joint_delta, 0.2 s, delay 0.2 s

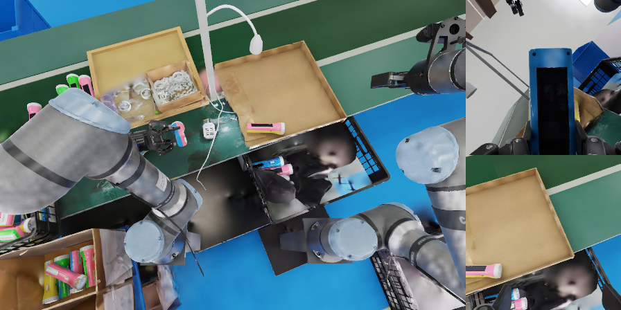R joints -72 -53 -111 -77 82 17, 376 -368 441, 50 1 -87, -3 -100 -3, 88. L joints -37 -105 -128 -126 41 -133, 370 241 175, 21 -98 -1, -66 -13 -74, 42. Camera -7 39 954, 35 1 -94, -1 -100 -1

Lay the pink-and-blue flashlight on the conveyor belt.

R560423464668533644500 L500500500500500500459
